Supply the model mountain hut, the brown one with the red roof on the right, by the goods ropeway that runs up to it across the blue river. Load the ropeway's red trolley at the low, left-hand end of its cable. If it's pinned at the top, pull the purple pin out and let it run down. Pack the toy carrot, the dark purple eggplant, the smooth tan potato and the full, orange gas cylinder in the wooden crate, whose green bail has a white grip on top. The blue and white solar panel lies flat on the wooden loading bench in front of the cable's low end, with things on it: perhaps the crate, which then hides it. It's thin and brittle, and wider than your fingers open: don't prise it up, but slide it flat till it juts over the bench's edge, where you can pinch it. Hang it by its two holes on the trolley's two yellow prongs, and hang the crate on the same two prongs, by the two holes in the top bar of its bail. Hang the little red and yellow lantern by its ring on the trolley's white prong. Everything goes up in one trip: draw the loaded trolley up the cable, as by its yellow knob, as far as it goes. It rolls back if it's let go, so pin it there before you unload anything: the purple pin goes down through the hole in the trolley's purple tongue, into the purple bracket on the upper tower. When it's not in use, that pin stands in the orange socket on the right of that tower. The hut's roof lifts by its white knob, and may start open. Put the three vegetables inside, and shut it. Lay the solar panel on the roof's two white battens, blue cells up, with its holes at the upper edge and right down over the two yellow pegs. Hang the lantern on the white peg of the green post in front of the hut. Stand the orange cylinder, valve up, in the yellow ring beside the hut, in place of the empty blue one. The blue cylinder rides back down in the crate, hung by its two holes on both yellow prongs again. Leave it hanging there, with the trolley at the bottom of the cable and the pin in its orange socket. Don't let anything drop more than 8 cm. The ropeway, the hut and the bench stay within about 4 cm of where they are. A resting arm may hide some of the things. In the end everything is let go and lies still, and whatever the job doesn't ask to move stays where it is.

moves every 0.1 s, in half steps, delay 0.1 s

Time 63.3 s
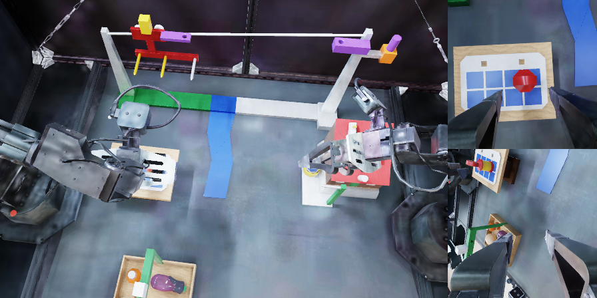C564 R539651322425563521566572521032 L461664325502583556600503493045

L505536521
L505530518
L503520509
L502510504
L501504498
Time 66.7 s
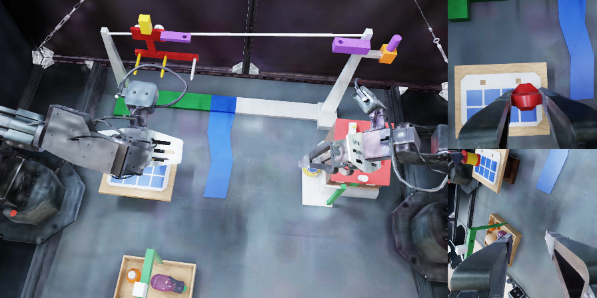C564 R539651322425563521566572521032 L465658333500583555600503495024

L568496615501500498500
L568496613503502499500
L556494595
L542492580502500497500
L528490565
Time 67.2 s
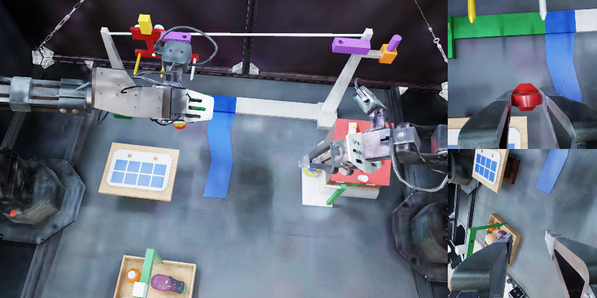C564 R539651322425563521566572521032 L477659355498584554600505496024

L520490555
L515486549
L511486544
L507486529
L507486515
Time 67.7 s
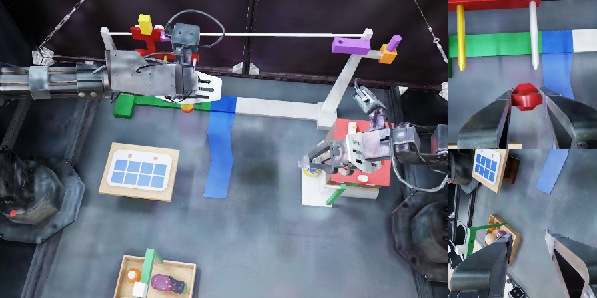C564 R539651322425563521566572521032 L480660365498584555600505496024

L505486506
L505486506
L504488505
L505488503
L504488505
L504488505
L505488503
L504488505
L502488504
L502488504
L502488504
L502488504
L502488504
L502488504
L502490504
L501490503
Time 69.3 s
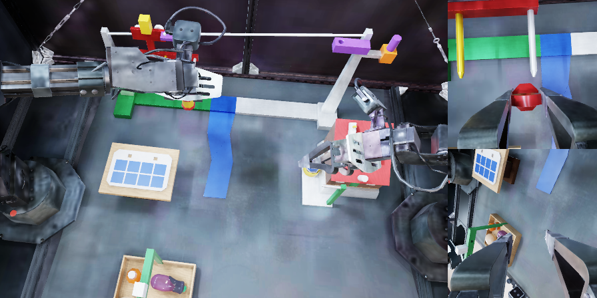C564 R539651322425563521566572521032 L480659366499584555600504496024

L499494502
L500494500
L500494500
L500494500
L500494500
L500494500
L500496500
hold
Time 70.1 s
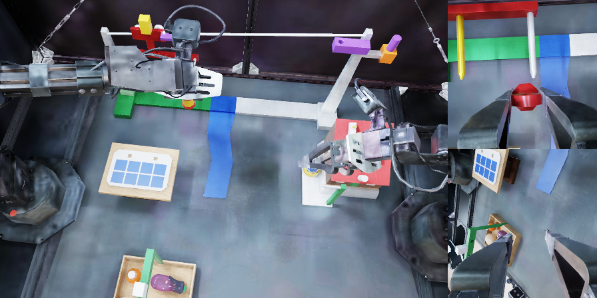C564 R539651322425563521566572521032 L480659366500584555600503496024

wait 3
L506494502
L510490502
L511490505
L510498510
L508504513
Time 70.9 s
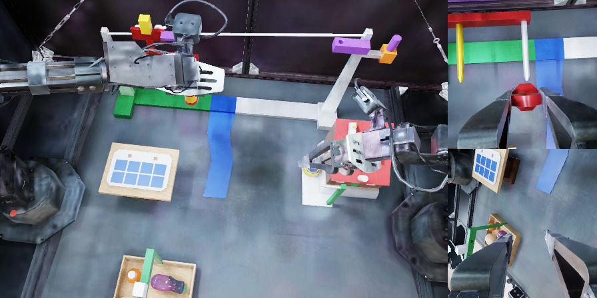C564 R539651322425563521566572521032 L482655367502583555600501495024

L504510515
L502512511
L501512506
L501512503
L502514501
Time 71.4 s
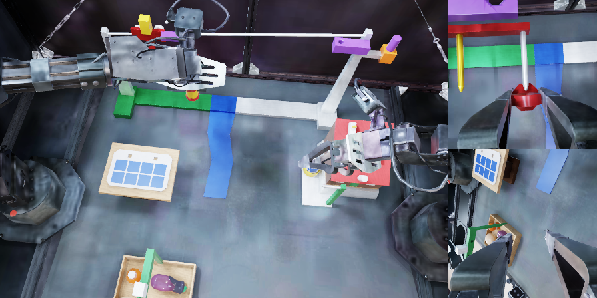C564 R539651322425563521566572521032 L482655369501583555600502496024

L502514501
L500512500
L500512500
L500512500
L500512500
L500512500
L500512500
L500508500
L500506500
L500504500
L500504500
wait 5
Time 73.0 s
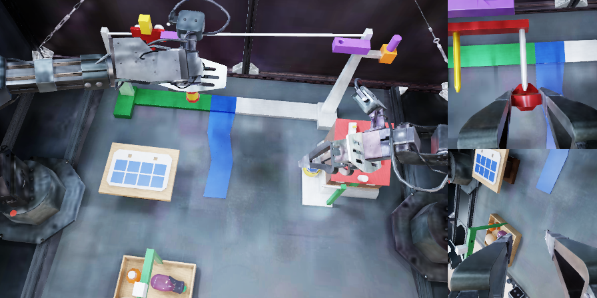C564 R539651322425563521566572521032 L483656369500584555600503496024

hold
L500500507
L499500512
L499500512
L501500513
L503500514
L504500512
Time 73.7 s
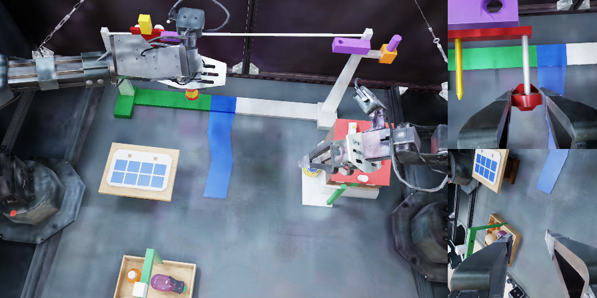C564 R539651322425563521566572521032 L482657371500584555600503496024

L503498514
L503498517
L503498514
L504498515
L504498515
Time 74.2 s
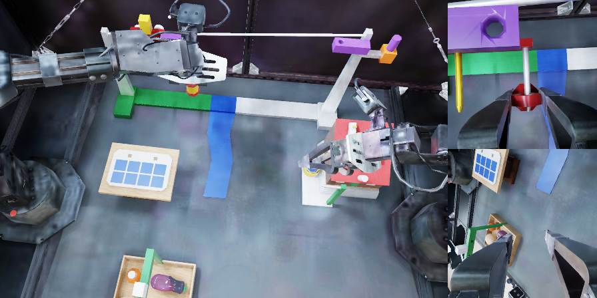C564 R539651322425563521566572521032 L482657374500584555600503496024

L503500514
L503498514
L503498514
L503498514
L503498514
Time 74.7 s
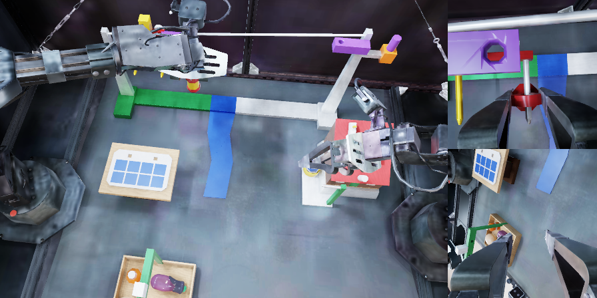C564 R539651322425563521566572521032 L483657377500584555600503496024

L503498517
L502498511
L503498507
L503496502
L503496499
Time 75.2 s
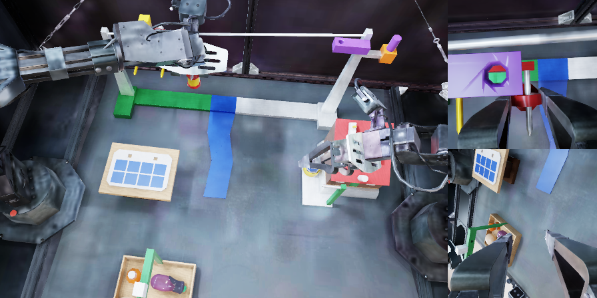C564 R539651322425563521566572521032 L483657380500584555600503496024

hold
hold
R483510503502500501500 L501498498501500498515
R467522506504498501500 L501498498501500498515
R442540511512496508500 L501482488501500498510
